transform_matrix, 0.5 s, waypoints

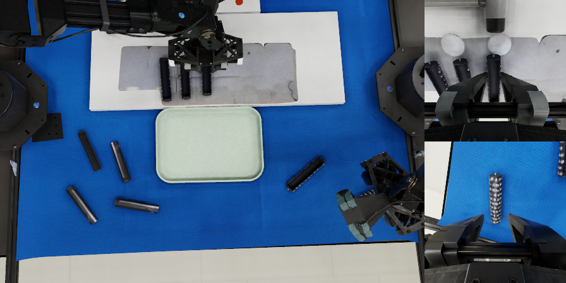R -228 -332 56, 1 -2 -100, 92 39 1, 41. L 70 11 35, -1 0 -100, -1 -100 0, 21. Camera -268 10 925, 19 -1 -98, -4 -100 0
right matrix: -0.390 0.921 0.013 -0.228 0.921 0.390 -0.015 -0.332 -0.019 0.006 -1.000 0.056; gripper: 0.041
left matrix: 1.000 -0.013 -0.013 0.070 -0.013 -1.000 -0.004 0.011 -0.013 0.005 -1.000 0.035; gripper: 0.021

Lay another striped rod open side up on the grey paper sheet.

right matrix: -0.383 0.924 0.017 -0.223 0.923 0.383 -0.030 -0.343 -0.034 0.005 -0.999 0.023; gripper: 0.042
left matrix: 1.000 -0.017 -0.011 0.071 -0.017 -1.000 -0.012 0.012 -0.011 0.013 -1.000 0.036; gripper: 0.033
